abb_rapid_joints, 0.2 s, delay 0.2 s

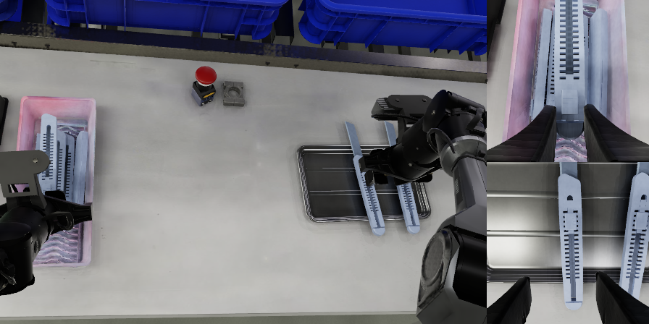R joints -21 105 -77 7 60 -25, 352 -409 102, 10 4 -99, 3 -100 -4, 45. L joints -44 89 -44 61 27 -98, 328 115 97, 61 -5 -79, 2 -100 8, 21. Camera 5 0 875, 43 -20 -88, -10 -98 18
T_ROB_R: MoveAbsJ [-21.1,105.5,-76.5,6.5,60.3,-25.2], vmax, fine, tool0;
T_ROB_R: g_MoveTo 45.3;
T_ROB_L: MoveAbsJ [-43.5,89.3,-44.4,60.8,26.8,-97.7], vmax, fine, tool0;
T_ROB_L: g_MoveTo 20.9;

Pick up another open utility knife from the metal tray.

T_ROB_R: MoveAbsJ [-21.0,104.7,-76.2,5.2,59.8,-25.1], vmax, fine, tool0;
T_ROB_R: g_MoveTo 46.7;
T_ROB_L: MoveAbsJ [-43.6,90.7,-44.2,65.0,29.0,-97.9], vmax, fine, tool0;
T_ROB_L: g_MoveTo 0.0;
